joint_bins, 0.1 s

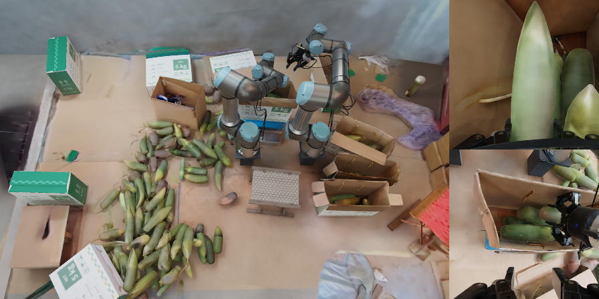R joints 79 -95 103 -86 -69 -11, 434 -64 470, -11 40 -91, 7 92 39, 50. L joints 56 -92 126 -106 -100 60, 320 99 287, -34 1 -94, 94 -4 -34, 48. Camera -949 364 2039, 45 0 -89, 0 -100 0

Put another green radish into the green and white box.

128 128 128 128 128 128 145 128 128 127 128 128 128 171
